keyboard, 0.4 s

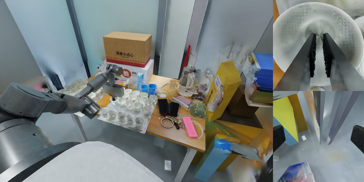R 722 790 148, 46 68 57, 77 1 -64, 94. L -186 730 803, 0 100 0, 92 0 -39, 9. Base. Head 40 37. Camera 758, -1 61 79, 100 1 0

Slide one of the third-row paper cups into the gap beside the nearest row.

L> a24 r2 s43 x1
